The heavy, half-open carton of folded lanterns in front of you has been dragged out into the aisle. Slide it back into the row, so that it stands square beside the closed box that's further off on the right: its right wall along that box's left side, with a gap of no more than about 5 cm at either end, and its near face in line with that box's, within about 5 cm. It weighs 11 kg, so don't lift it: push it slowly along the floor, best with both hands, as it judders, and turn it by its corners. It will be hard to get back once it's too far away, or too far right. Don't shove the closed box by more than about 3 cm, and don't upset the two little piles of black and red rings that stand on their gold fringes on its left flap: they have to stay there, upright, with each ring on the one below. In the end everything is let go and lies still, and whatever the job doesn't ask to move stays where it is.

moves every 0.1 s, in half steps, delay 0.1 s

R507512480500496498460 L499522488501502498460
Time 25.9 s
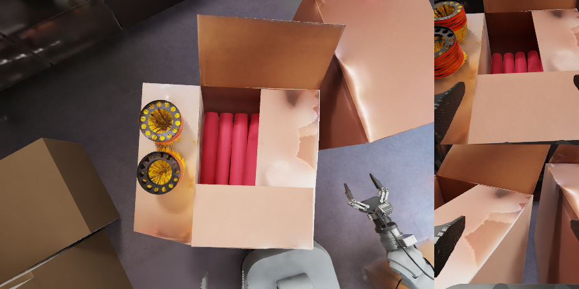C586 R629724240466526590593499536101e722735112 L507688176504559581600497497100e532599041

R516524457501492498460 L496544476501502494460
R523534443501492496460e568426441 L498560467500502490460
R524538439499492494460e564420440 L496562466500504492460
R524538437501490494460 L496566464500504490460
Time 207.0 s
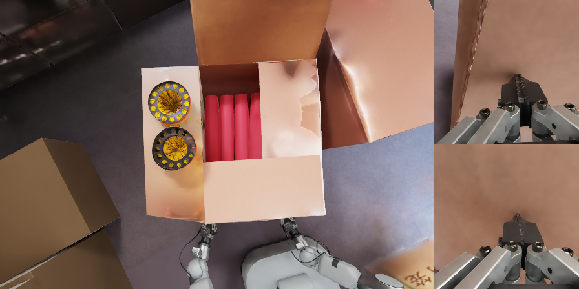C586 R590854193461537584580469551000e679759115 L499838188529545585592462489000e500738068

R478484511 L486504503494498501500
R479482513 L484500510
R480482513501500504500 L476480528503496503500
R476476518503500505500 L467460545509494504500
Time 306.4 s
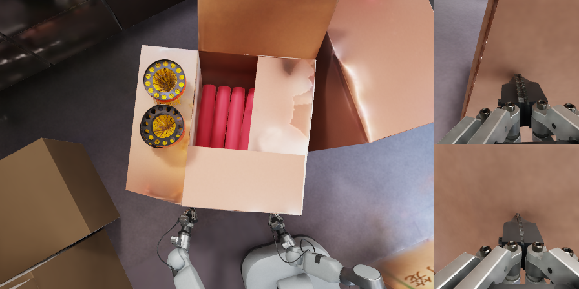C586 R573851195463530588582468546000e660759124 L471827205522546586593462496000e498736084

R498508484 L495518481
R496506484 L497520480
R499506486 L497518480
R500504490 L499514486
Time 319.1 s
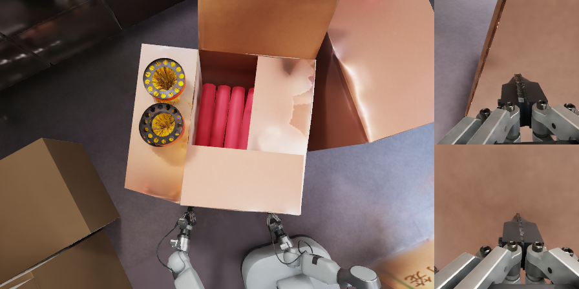C586 R571852194463530588583468546000e657759123 L468832200517549586593462503000e499738083

R496500491
R496502493
R497500495
R497500497
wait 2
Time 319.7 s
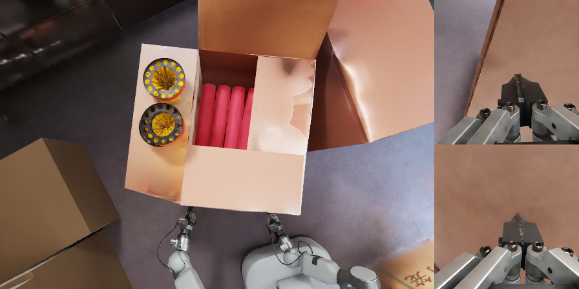C586 R571852193463531588583468546000e657759123 L468832200518549586592462503000e500738083

hold
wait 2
R514506509 L502502516
R529512518 L506504534
R524506523 L504492536498500500500
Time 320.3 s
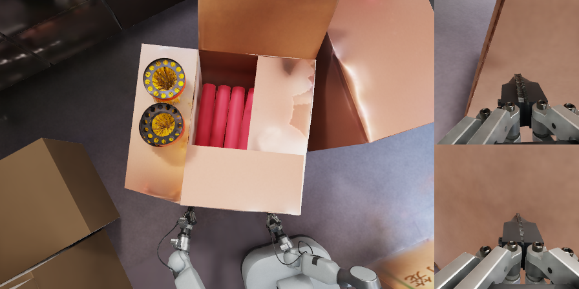C586 R572853193462531587582469547000e658759123 L469834203518549585593462503000e500738084

R510494526501504498500 L498482525494498501500
R493484524 L494478518
R491482521 L500476516
R492484518 L496464528508500500500
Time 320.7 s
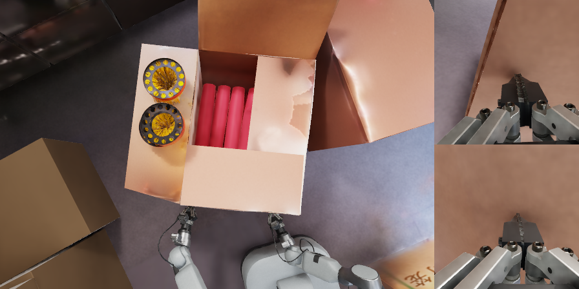C586 R572851197463530588583468546000e658759124 L469831206517552584593463505000e499737085

R496486519503502503500 L492444545515500501500
R493482524503502505500 L492426560519500502500
R491476531505502503500 L489406577523498501500
R489476531505502503500 L485396586525498500500
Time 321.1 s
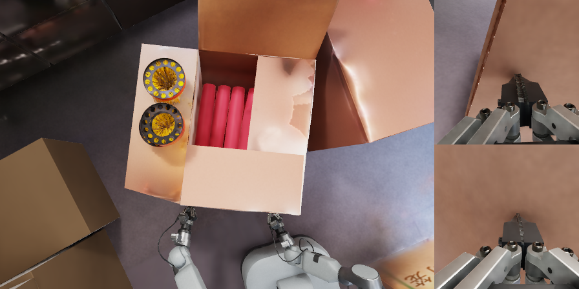C586 R572851197463530588583468546000e658759125 L469831206517552584593463504000e499737086

R487478532505504503500 L484386596529500499500
R487478532505504503500 L483386594529500499500
R491478531 L487390592527498502500
R500500500500500500500 L500500500500500500500
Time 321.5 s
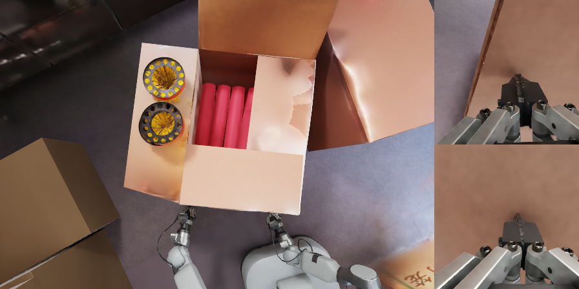C586 R571851197464530588583468545000e657759125 L468831207517551584593463503000e499737086

hold
L496482517
L498492507
L499494504
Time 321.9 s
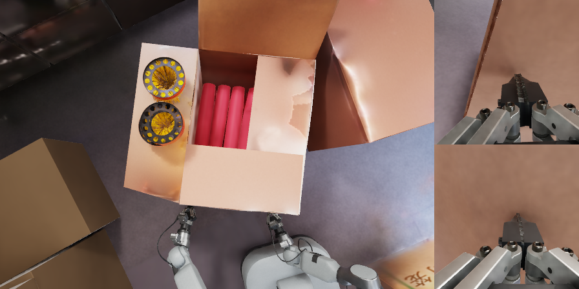C586 R571851197464530588583468545000e657759124 L468832206517552584593463504000e499737086

L499494504
R497502497 L497500497
R495504489 L495508487
R496504484 L494512485
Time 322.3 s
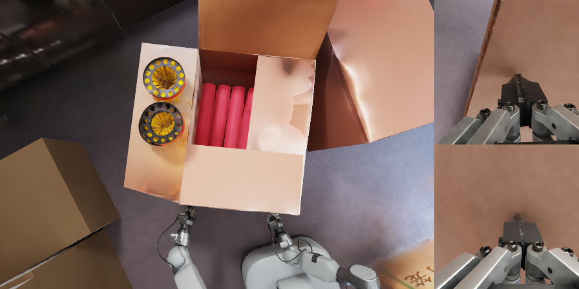C586 R570851197464530588584468545000e656759124 L468832205518551584593463503000e499737086

R498506484 L497512486
R499506486 L497510488
R497506486 L497510488
R499506486 L497510488
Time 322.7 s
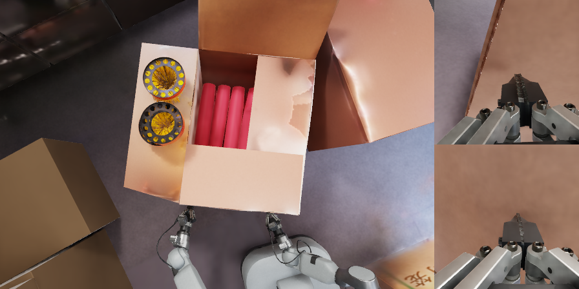C586 R570851195464530588584468545000e655759123 L467834203517551584593463503000e500737087

R499506488 L498508490
R498504490 L499504494
R499502494
R499502496
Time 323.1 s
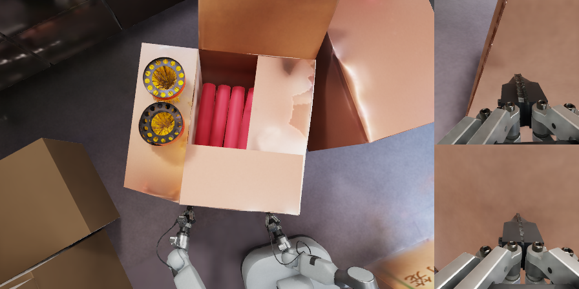C586 R569852193464530588584468545000e654759122 L467835202517552584593463504000e500738087

R501502496
R501502496
R501502496
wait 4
R514506509 L504492516
R529512518 L509484531
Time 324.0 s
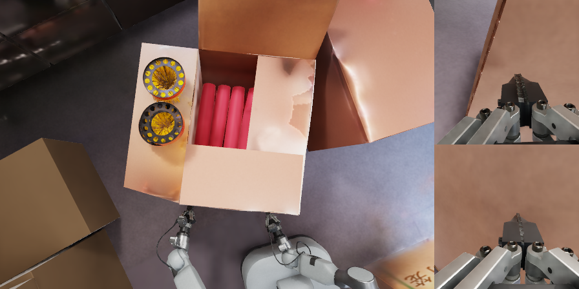C586 R570852193463530588583468545000e655759122 L467835202517552584593463504000e500738087

R524504523 L508478533
R506492525499500496500 L502478524504502501500
R489482521 L495482515
R486480520 L493486514
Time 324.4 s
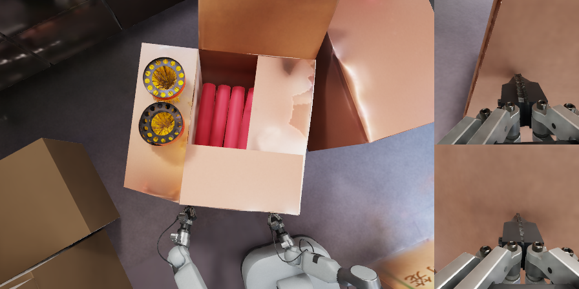C586 R573853196464531588582467546000e657759124 L468831207518550585593463503000e500737088

R490486519501502504500 L495468530506500501500
R492486518 L493446547513498501500
R490480525503502503500 L490426562519498502500
R487474532505502505500 L489406577523498501500
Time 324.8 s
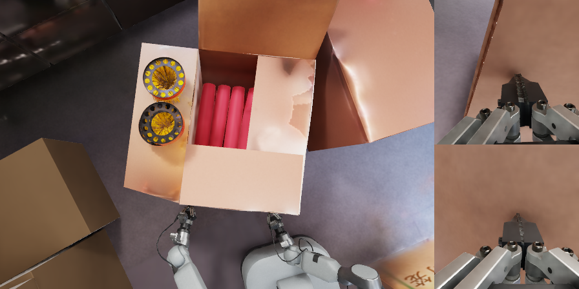C586 R572851197464531588583468546000e658759125 L468831207518551584593463503000e499737088

R485476532505502505500 L486396588525498500500
R483476531505502505500 L484386598527498502500
R483476531505502503500 L484386596527498502500
R491476531505504503500 L491392591527500500500
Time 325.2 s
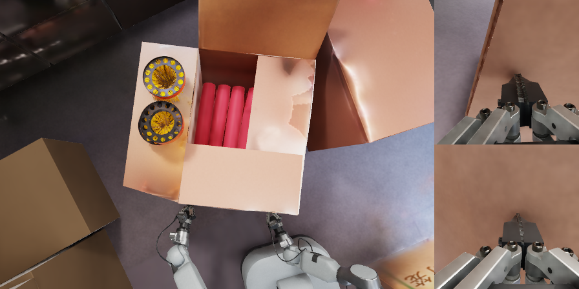C586 R570851197464531588583468546000e657759125 L467831207517551584593464503000e499737088

R500500500500500500500 L500500500500500500500
L500500500
R499498502 L497484515
L499496502
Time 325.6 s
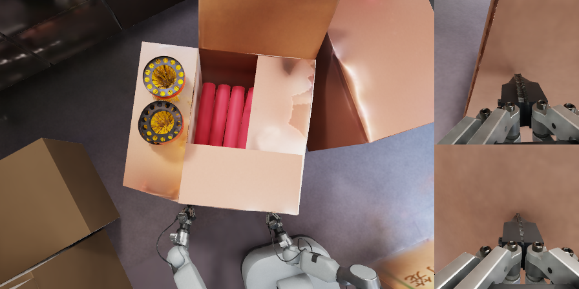C586 R570851197464531588583468546000e656759125 L468831207518551584593463503000e499737088

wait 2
R497500497 L496504493
R496502491 L495508487
R495504487 L494514483
R496506484 L495512487
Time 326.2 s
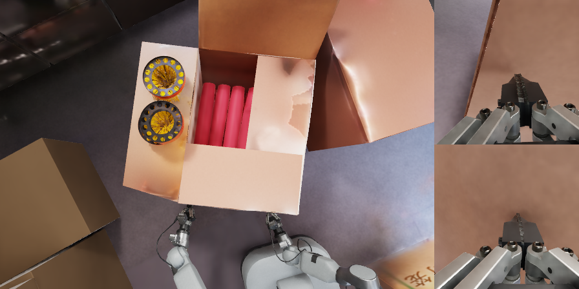C586 R570851196464530588583468545000e656759124 L467832205517551584593464503000e500737088

R497506486 L496510491
R495506487 L496508491
R495504487 L498508492
R497504488 L498506492
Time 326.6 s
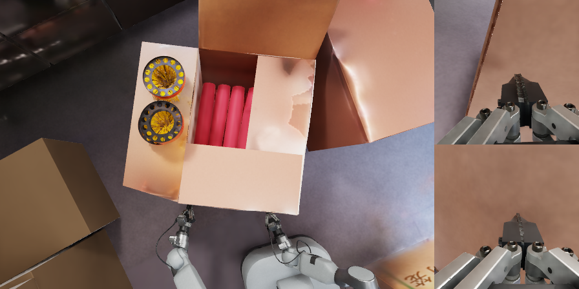C586 R569852194464530588583468545000e655759123 L466834202517551584593464503000e500738088

R499502494 L499504496
hold
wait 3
R510504506 L502494518
R520508514 L504486536
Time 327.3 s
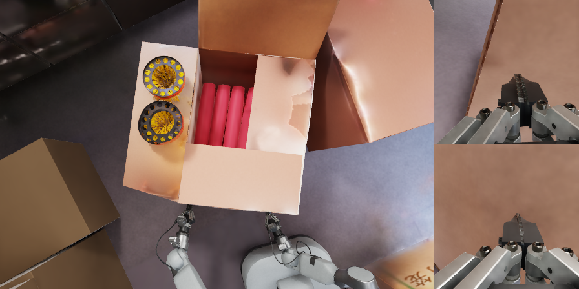C586 R569852193463530588583468546000e655759122 L466835202517551584593464503000e500738088

R517502521 L504480536502494500500
R508494523499504496500 L502480524502490500500
R493486522 L503484512
R488482519 L499482513
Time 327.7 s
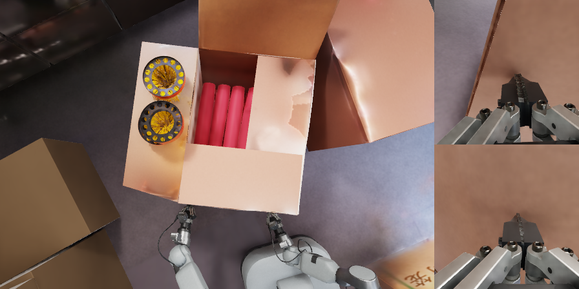C586 R571852196465532588583467545000e656759124 L467832208514551585593463507000e500738088

R496486519502500501500 L495462530508500500500
R498488517503502503500 L493442547515500501500
R495484522505502505500 L490422562518498500500
R490478529505502505500 L490402578523498501500
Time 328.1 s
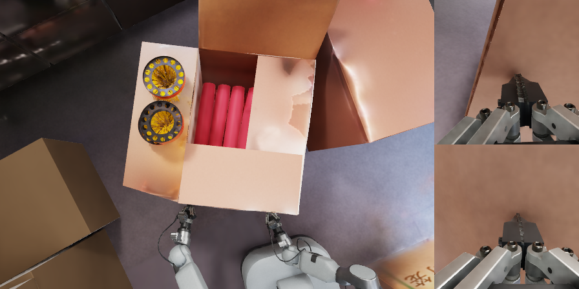C586 R570851197464531588583468545000e656759125 L467832208514551585593463507000e500738087

R490478529 L486392588527498500500
R489478529 L484380598529500501500
R489478529 L484382596529500501500
R500500500500500500500 L500500500500500500500
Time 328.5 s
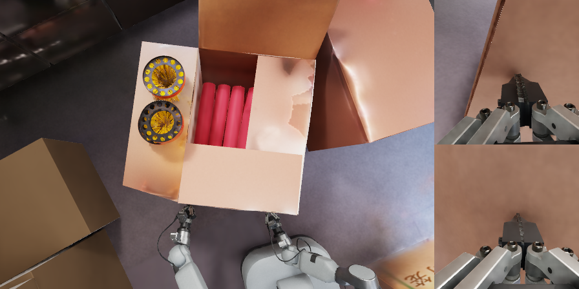C586 R569851198464531588583468545000e655759124 L467831208515551585592463507000e500737087

L500500500500500500500
L500488510
L500488510
L500488510
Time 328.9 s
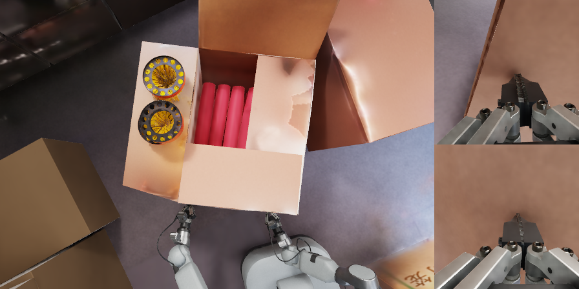C586 R569851198464530588583468545000e655759124 L467831208514551585592462507000e500737087

R499500496 L497494503
R495502489 L495500497
R494506485 L494504493
R496508484 L495508489
R501508485 L497508488
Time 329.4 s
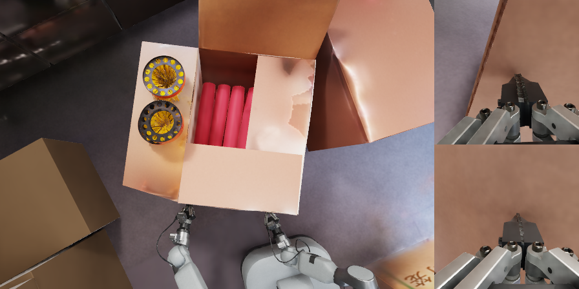C586 R568851196464530588584468545000e654759123 L466831207515550586593463506000e500738088

R499506486 L497510488
R496506484 L497512488
R497506486 L496508491
R500506490 L497504497
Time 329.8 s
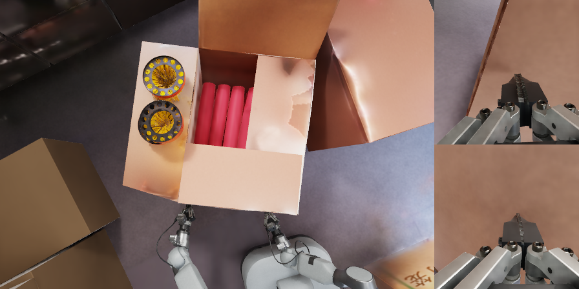C586 R567852194464530588584468545000e653759122 L465833205515550586592462506000e501738088

R501504496
R501504496
hold
hold
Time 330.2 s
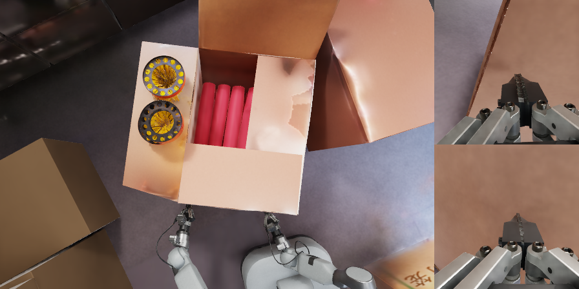C586 R568852194464530588583468545000e653759122 L465833205514550586592462506000e501738088

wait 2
R516506508 L506498507
R531510517 L509498512
R526504523 L508492517
R509492522 L504488516498498500500
